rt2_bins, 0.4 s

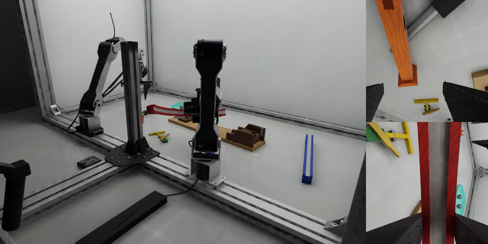R 263 -45 126, 43 78 -46, 34 33 88, 28. L 320 340 105, -31 -44 -84, 85 -53 -3, 62. Camera -594 -693 500, 72 59 -36, 63 -78 0

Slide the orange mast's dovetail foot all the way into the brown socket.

0 128 128 128 128 128 128 255 125 138 125 129 132 134 74
